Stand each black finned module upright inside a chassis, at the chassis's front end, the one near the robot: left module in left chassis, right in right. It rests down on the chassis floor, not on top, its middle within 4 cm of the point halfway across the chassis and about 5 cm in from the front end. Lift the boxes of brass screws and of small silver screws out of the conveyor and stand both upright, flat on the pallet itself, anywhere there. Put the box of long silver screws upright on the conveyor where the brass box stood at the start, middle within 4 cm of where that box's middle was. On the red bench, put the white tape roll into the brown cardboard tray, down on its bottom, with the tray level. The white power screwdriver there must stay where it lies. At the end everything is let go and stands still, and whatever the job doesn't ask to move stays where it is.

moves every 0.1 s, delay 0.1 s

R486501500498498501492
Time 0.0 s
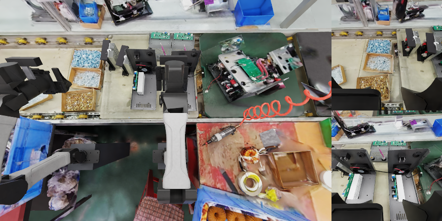C577 R508641320500566575600501500074 L382642318499567574600503500073

R472503500497496503492
R459505500495495504489
R456511499493497504490
R457515499492498503500
R473514499494501502500
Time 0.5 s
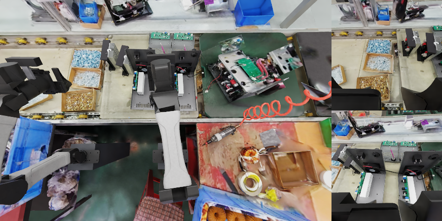C577 R494640320491567574600505508055 L382642318499567574600503500073

R474514500495502501500 L496504500499499499495
R471514500495503501500 L491509500497499499495
R461517501495503501500 L487513499496498498500
R473514502496504501500 L491513499496499499500
R474514503497505501494 L492518499495500498495
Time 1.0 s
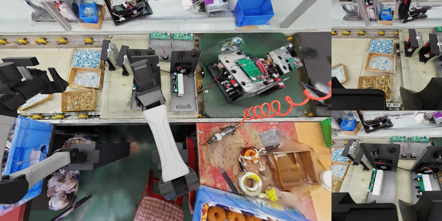C577 R480644319488570570599507510055 L379642318497567574600502502067

R471513505499506501494 L490523499493500498495
R461516504499505501500 L486528499492499497500
R473514503498504500500 L492527498492500498500
R474514503498505500500 L491530497492500497493
R470513505499506500500 L488534496491500497493
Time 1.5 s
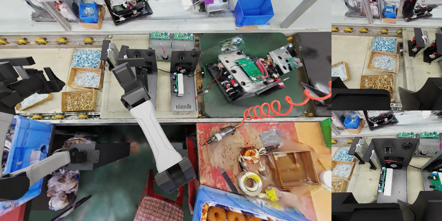C577 R467648319488571570599509508050 L374644319496569572600501505060

R460515504499505500500 L483539495490499496500
R472515503498505500500 L490534495491500497500
R474515503498505500494 L491533495491500497495
R470514505499505500494 L490533495492500497495
R460516504499505500500 L485538495491499497500
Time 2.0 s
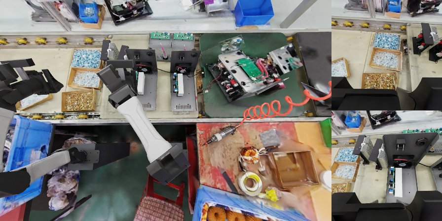C577 R455651320490571569599510505043 L368650319496572569600499507049

R471516502499504500500 L490535493491500497500
R472516502499505500500 L491534493491501496500
R469515503499505500500 L489534494492501496500
R459517504499504500500 L486538494492500496500
R471518500498503499500 L492535493492501497500
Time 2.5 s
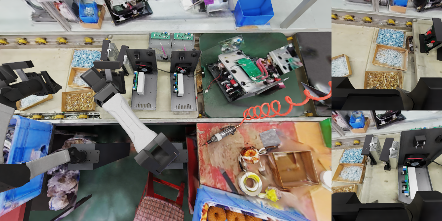C577 R438654321489570570599512503044 L361657319496575566599497510049

R473520500498504498494 L493534492492501496493
R471518501498505498494 L490534493492500496493
R461520501498504499500 L486538493491500496500
R473520499498503498500 L492534492492500496500
R474522499498503498500 L493534491492501496495
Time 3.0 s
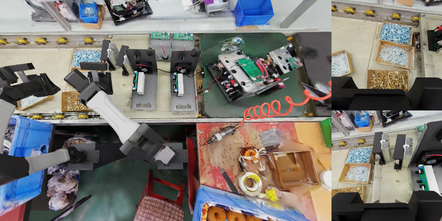C577 R425658322490571570599513501038 L356664319496578562599496511042

R471521500498504498500 L491534492492500496495
R462522501498504499500 L487538492492500496500
R472522497497503498500 L492534491492500496500
R474526497497503498494 L492533490492501496500
R472528499497503498494 L491534491492501495500
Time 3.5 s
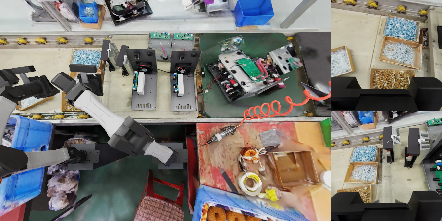C577 R413662322491571570599514499035 L351670319496581559599495513036

R467531501498502499500 L488537491492500495500
R467540498497501499500 L486537491491500495496
R469544496496500498500 L486536492491501495500
R471543497496500499500 L486533493491501495500
R474544498496499499500 L486527496493501495500
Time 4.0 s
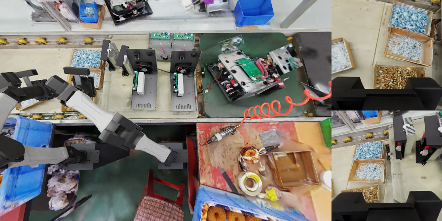C577 R400670323490572569599516498032 L344681317499586552599492515030

R478543497495498500500 L488520498494502496500
R480540497495498500500 L491517497495502496500
R483537495495498500500 L494516496495502496500
R484533495496498500500 L496515495495501496500
R488527493496498500500 L498513496496501497500
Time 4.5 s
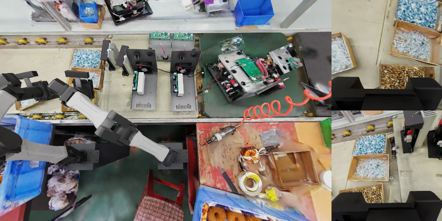C577 R393680324488573567598518498032 L339687317502588547598490514030

R490525493496498499500 L498513496496501497500
R491525494496498499500 L497514495495501496500
R491526494497498499500 L496515495495500496500
R492529494496498499500 L496516494495500496500
R493530493496497498500 L497515495495500496500
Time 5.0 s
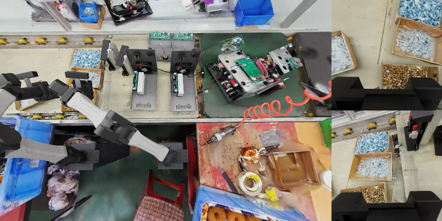C577 R390683324486573567598520499032 L337689317503589545598490514030

R493531492496497498500 L497515495495501496500
R494529492496498498500 L498513495495501496500
R497527491496498497500 L500511495496501497500
R498526491496498496500 L501510495497500497500
R499525492496498497500 L502509496497500497500
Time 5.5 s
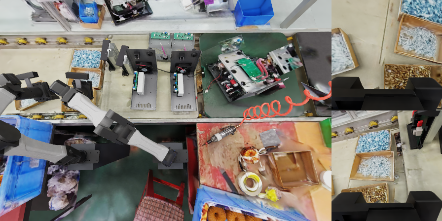C577 R388685324484573566598521500032 L335691317504590543598489514030

R498525492496498497500 L502509496497500497500
R499524492496498497500 L502509496497500497500
R500522492496499496500 L502508495498500497500
R501515494497499497500 L501504497
R501506497 L501502498
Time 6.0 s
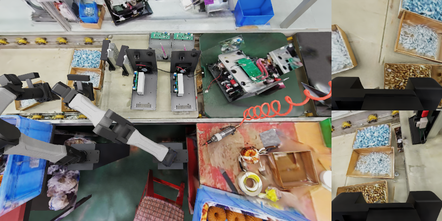C577 R388690323485576564598519501032 L335693316506591541598487514030

R501498500 L502502498
R501496501 L501502499
R501496501 L501502499
R500496502 L501501499
R500495502
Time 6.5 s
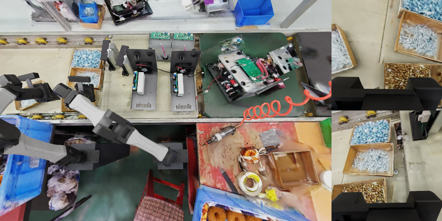C577 R388692322486577563598518501032 L336693316507591541598486514031

R499495502
R500496502
R500496502
R500498501
R500498501
R497501500
R493503499
R493507499 L500508499
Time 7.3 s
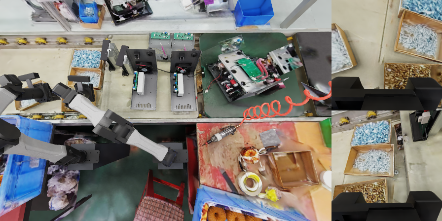C577 R387691322485576563598519501032 L336693316507591541598486514031

R496514498 L499515499
R498527496 L500523499
R497535496 L503529496
R497540496 L504526495
R500542493499499496500 L504520496
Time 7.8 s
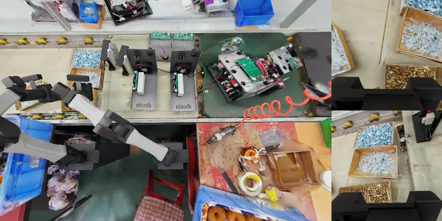C577 R384691324483575564597522501032 L335699317507591542598486514031

R503541492498500495500 L503515498
R504538492498500495500 L502512498
R503533494498500496500 L503512498
R504528494499500496500 L503510498
R505528494499500495500 L503509498
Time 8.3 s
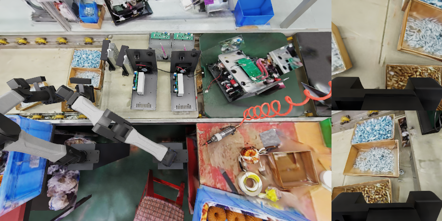C577 R383698323482575564597522501032 L335703316507591541598486514031

R505529494499500495500 L503509498
R504530494499500495500 L504510498
R504530494499500496500 L504511497
R505527494499500496500 L504510497
R506523494499500496500 L503508497
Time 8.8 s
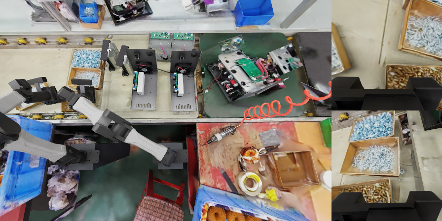C577 R383702323482575564597522501032 L336705316507591541598486514031

R506522494499500495500 L503506498
R506521494499500495500 L503505499
R506520494499500496500 L502505499
R505520494499500496500 L502505498
R505518494499500496500 L502504498
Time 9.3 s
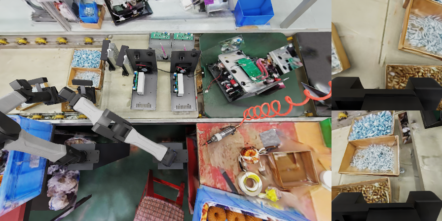C577 R383703323483575564598521501032 L336705316507591541598486514031

R504512496499500497500 L502503498
R503506499
R501500501
R501498502
R500498501
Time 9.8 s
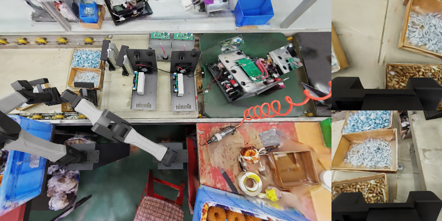C577 R384708321485576563598518501032 L336706315507591541598486514031

R500498501
R500498501
R500498501
R500498501
R500498501
hold
R500498501
R500498501500500500468 L499499500499500501469
R500499501500500500468 L499499500500500501469
R499498501500500500484 L499499501500500501483
hold
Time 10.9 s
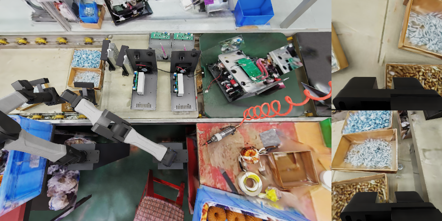C577 R384708321485576563598519501005 L336706315507591541598486514003

hold
hold
hold
hold
hold
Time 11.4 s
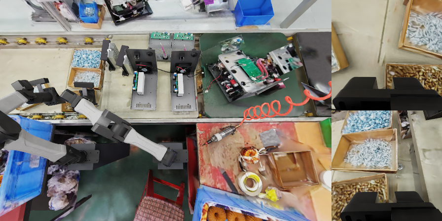C577 R384708321485576563598518501005 L336706315507591541598486514003

hold
R499497500 L499497500
R499495500 L499495500
R499489500 L499490501
R500483501 L499484501
R499474501 L499474501
R497464503502500503496 L496464503
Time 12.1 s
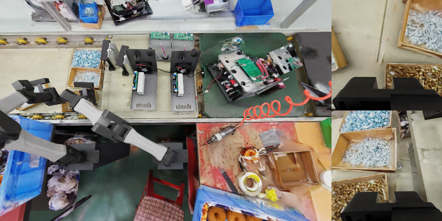C577 R385707320487578562599516501004 L337706315508592539598486514003

R494454505503500504497 L494453507504500502497
R492443506504500506497 L492444509505499502497
R490434508505500508497 L491437511507499504497
R490429509506500510497 L492436515509499505497
R490423510506500511497 L495436515510499505498
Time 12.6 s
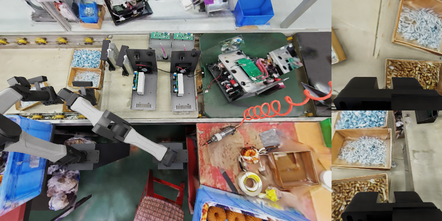C577 R389703318493581558600508500003 L340697312511594532598484514001

R500500500500500500497 L500500500500500500500
R500500500500500500497 L500500500500500500500
L503507496497500498500
R498495501 L502498497
R497493501 L501496499
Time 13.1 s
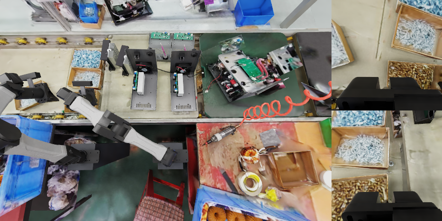C577 R390703318496582557600505500003 L339691314508593536598486515000

R497493501 L501497499
R497494502 L502497500501501500514
R497495502 L502497500501501501507
R497497502 L504497501502502503514
R498498502 L505497501503503504500
R498499502501500502514 L506497501504504505520
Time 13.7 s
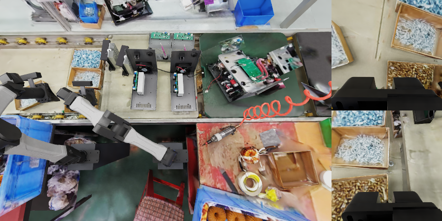C577 R390703318496582557600505500003 L339692314508593535598487514012

R498500503501500502505 L504494502505504506509
R498500502501500502513 L502492502504503506511
R502501500 L501492501504503505500
R500501498499500501507 L500496500503502504500
R500501498 L500499500502502503500
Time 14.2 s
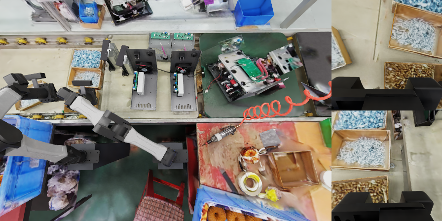C577 R389703319495581558600507500017 L341693315504592538599491511030

R501502498 L501507500502502502500
R501503498500500501500 L502515500502502502500
R501503497 L503520498
R501498498501501501500 L504521496
R498491501502502503500 L504521497
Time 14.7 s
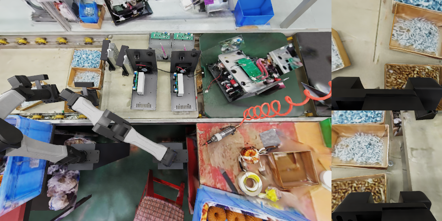C577 R391707318496582557600505500016 L341696316502591541599494510030

R497489502502502503500 L504520496
R498487502502502503500 L504518496
R497486503502502503500 L503513496
R498487503503502503500 L503512496
R498487503503502503500 L503513497
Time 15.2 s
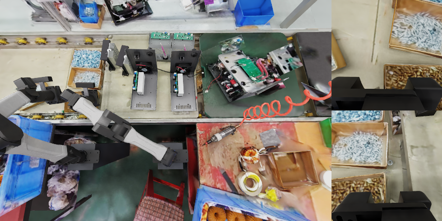C577 R391708318496582557600506499016 L342701315502591541599494510030

R499489502503502502500 L503514497
R499492502503502502500 L503515496
R499496501502501501500 L503512496
L503509496
R501502499 L502507497
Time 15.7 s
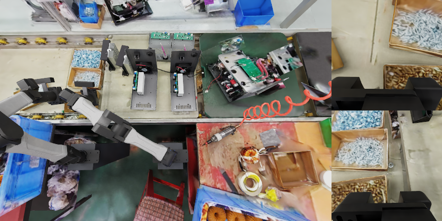C577 R390705319494580560599510497016 L342704315502591541599494509030

R501502499 L502506497
R501502499 L502506497
L502506497
L502505497
L501503499
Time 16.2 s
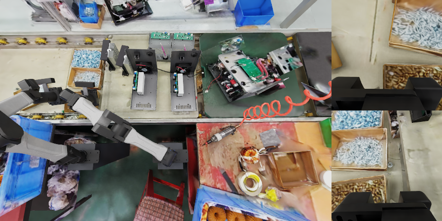C577 R390705319495580560600509497016 L342705315502592540599493509030

L501501500
hold
hold
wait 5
R500500500500500500484 L500500500500500500470
R500500500500500500484 L500500500500500500470
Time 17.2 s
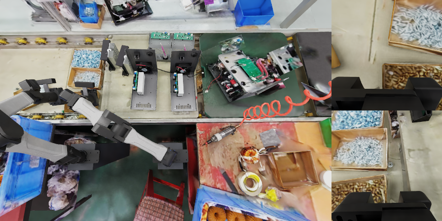C577 R390705319495580560600509497009 L343706315503592539599493509023

L500500500500500500484
L503500500
L503500500
L503500501
L503500501
L503500500
L503500501
L503500501
L503500501
L502499501
L502499501
L502499501
L502499501
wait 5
R499498501 L501498502
R499497501 L500498502
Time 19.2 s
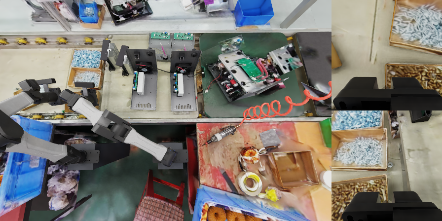C577 R390706319495580560600508497002 L342706315502592539599494509002

R498494502501500502498 L500495502
R497491503501500503498 L499493503
R497487504502500504498 L497489505
R496483504502500505498 L496486507
R494479505503500506498 L495483508
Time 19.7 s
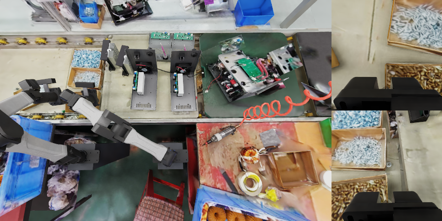C577 R392706319496580560600507497002 L343706314504592538599492509002

R492475507503500508498 L492481509503499503498
R490471508504500509498 L491478510503499503498
R489467509504500509498 L490476512504499503498
R488466509505500509498 L489476512505499504498
R488464509505500510498 L489477513505499505498
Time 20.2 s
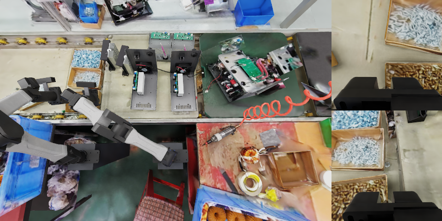C577 R393705319496581559600508496002 L344704314506593536599490508002

R488465509506501509498 L489478513506499505498
R488465509506501509499 L488479513506499505498
R487466510506501509499 L488480512506499505498
R488466510506501509499 L488480512506499505498
R487466510506501509499 L488480512506499505498
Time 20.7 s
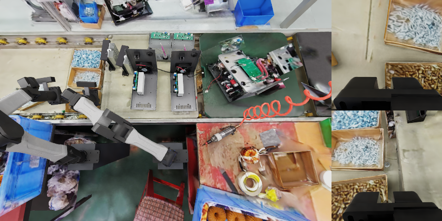C577 R393705319495581559600509496002 L345703314507593535599490508002

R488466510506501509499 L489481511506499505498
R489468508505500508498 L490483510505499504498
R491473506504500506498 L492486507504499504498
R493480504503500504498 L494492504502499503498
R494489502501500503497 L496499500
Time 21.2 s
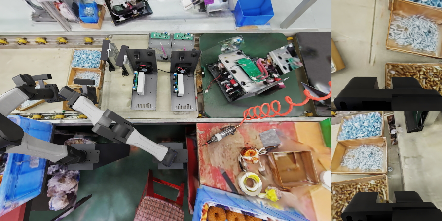C577 R391698321492577563599514496003 L343698317504592540599492508002

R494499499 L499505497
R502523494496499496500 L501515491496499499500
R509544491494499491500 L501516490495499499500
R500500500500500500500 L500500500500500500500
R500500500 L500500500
